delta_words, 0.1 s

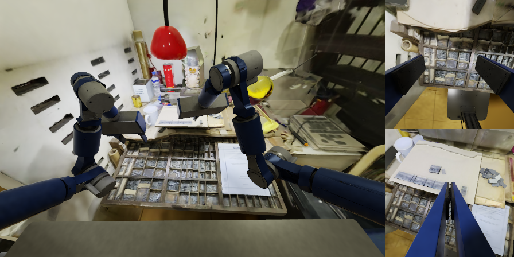R 4 332 450, -16 77 62, 97 1 24, 1. L -259 414 396, -1 95 30, 100 0 5, 85. Base. Head 0 42. Camera 513, -1 66 75, 100 1 0

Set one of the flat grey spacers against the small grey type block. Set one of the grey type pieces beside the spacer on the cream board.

R left 2 up 1 away 7 ccw 1 close 1 L left 7 down 10 away 1 tipnear 2 open 1 B500500500
